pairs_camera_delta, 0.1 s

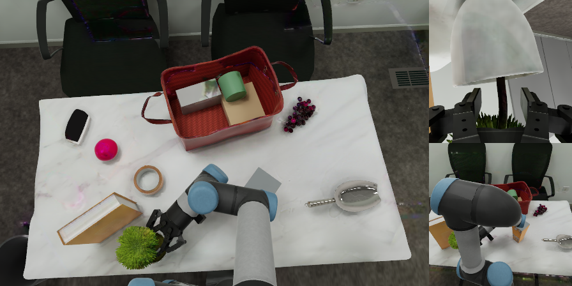R -184 303 949, -66 74 12, 67 65 -36, 42. Camera 1104, 1 -28 -96

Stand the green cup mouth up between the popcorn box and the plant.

position x=+9 y=-9 z=-2 rotation rx=+0.9 ry=+0.6 rz=-0.2
